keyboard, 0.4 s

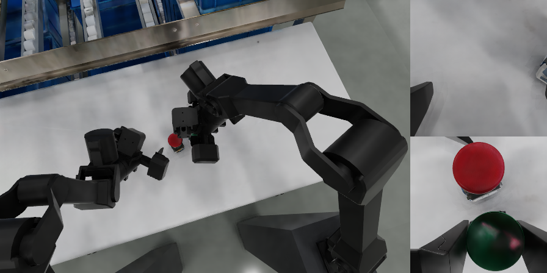R -25 665 212, -37 93 -6, -9 3 100, 33. L -155 703 197, 30 72 63, 91 -1 -42, 86. Camera 746, 1 95 30, 100 -1 0

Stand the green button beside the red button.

R> a5 f3 s2 x33
